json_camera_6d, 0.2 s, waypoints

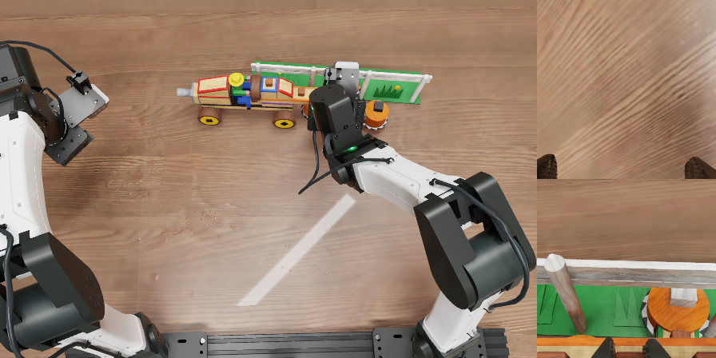R 129 -171 902, 6 -64 76, 100 4 -4, 13. L -360 -80 811, -14 0 99, 71 70 10, 58. Camera 903, 0 -33 -94
{"right": {"position": [0.129, -0.171, 0.902], "rotation": [0.008, -0.764, -0.645, 0.998, 0.044, -0.040], "gripper": 0.013}, "left": {"position": [-0.360, -0.080, 0.811], "rotation": [0.689, -0.718, 0.097, 0.711, 0.696, 0.104], "gripper": 0.058}}

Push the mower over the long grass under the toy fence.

{"right": {"position": [0.156, -0.171, 0.898], "rotation": [0.042, -0.746, -0.664, 0.996, 0.084, -0.032], "gripper": 0.000}, "left": {"position": [-0.360, -0.080, 0.811], "rotation": [0.689, -0.718, 0.098, 0.711, 0.696, 0.103], "gripper": 0.058}}
